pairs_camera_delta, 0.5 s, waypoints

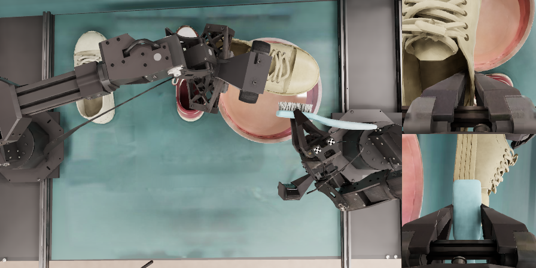R 203 -38 642, -53 -85 1, -5 3 -100, 31. L 54 -120 608, 45 -3 89, -20 97 13, 3. Camera 854, 0 -3 -100

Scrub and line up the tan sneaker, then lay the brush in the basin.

R: position x=-1 y=+3 z=+1 rotation rx=+2.4 ry=-0.5 rz=-2.0 grip=-31 | L: position x=+3 y=+3 z=+9 rotation rx=-1.0 ry=-0.9 rz=+0.4 grip=-3
